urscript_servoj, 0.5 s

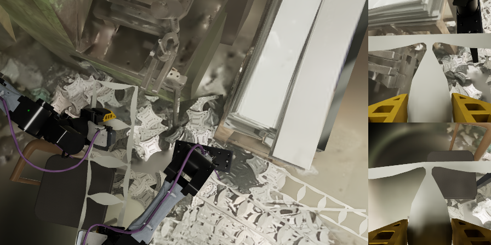R joints 153 100 78 -42 34 54, -322 19 870, -8 67 -74, 100 4 -7, 36. L joints -111 45 56 -64 -35 -3, 20 39 956, 35 -67 -65, -90 -6 -42, 35. Camera -109 -204 1969, 17 3 -98, 20 -98 0
servoj([2.6703, 1.7441, 1.3684, -0.7330, 0.5922, 0.9386]) # right
rq_move(157) # right
servoj([-1.9433, 0.7867, 0.9733, -1.1102, -0.6119, -0.0557]) # left
rq_move(158) # left

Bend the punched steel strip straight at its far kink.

servoj([2.6252, 1.5922, 1.2472, -0.5762, 0.5137, 0.9394]) # right
rq_move(255) # right
servoj([-2.2176, 0.9233, 0.9504, -1.2680, -0.9423, -0.2436]) # left
rq_move(255) # left
